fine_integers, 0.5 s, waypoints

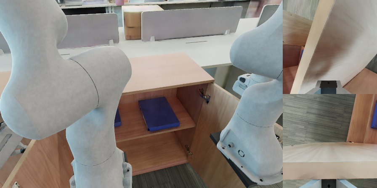R 213 -482 377, 1 1 -100, 98 20 1, 0. L 205 543 368, 22 -64 -73, -26 69 -68, 0. Camera -304 201 941, 78 -20 -59, -24 -97 0
21313,-48242,37675,-19841,-24337,-249,0,20532,54305,36840,-4992,27864,-10956,0

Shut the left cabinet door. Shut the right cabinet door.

19616,-41255,37310,-17230,-26194,-53,0,19478,46508,37314,-6579,26819,-10828,0
